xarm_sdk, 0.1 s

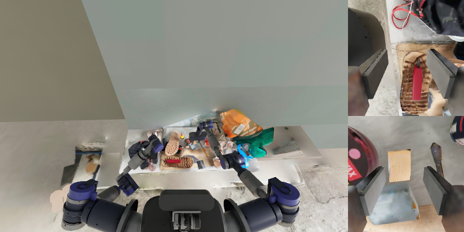R 666 -190 31, 10 1 -99, 7 -100 0, 44. L 431 167 170, 0 0 -100, 100 -1 0, 44. Camera -108 40 1339, 65 -1 -76, -1 -100 1
right.set_servo_cartesian([665.8, -189.8, 31.1, -179.8, -6.0, 3.9])
right.set_gripper_position(419)
left.set_servo_cartesian([430.5, 166.9, 169.7, 179.9, 0.1, 89.2])
left.set_gripper_position(412)

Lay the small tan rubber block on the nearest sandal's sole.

right.set_servo_cartesian([665.7, -189.5, 29.3, -179.9, -5.9, 3.9])
right.set_gripper_position(408)
left.set_servo_cartesian([430.7, 167.1, 169.8, 179.8, 0.2, 89.1])
left.set_gripper_position(396)
